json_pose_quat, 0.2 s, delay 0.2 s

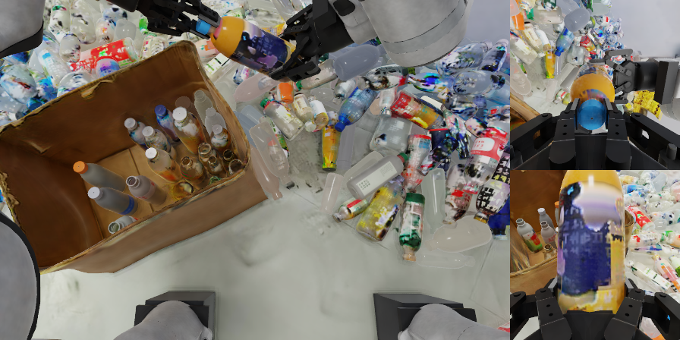R 551 72 445, 2 75 -67, 100 -3 -1, 62. L 557 200 531, -8 -82 -56, -2 -56 83, 27. Camera 172 104 938, 29 2 -96, 1 -100 -1
{"right": {"position": [0.551, 0.072, 0.445], "rotation": [0.287, -0.655, -0.635, -0.292], "gripper": 0.062}, "left": {"position": [0.557, 0.200, 0.531], "rotation": [0.468, 0.883, -0.025, -0.032], "gripper": 0.027}}

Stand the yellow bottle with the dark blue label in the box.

{"right": {"position": [0.552, 0.073, 0.445], "rotation": [0.286, -0.656, -0.634, -0.292], "gripper": 0.085}, "left": {"position": [0.556, 0.199, 0.530], "rotation": [0.469, 0.882, -0.025, -0.033], "gripper": 0.000}}
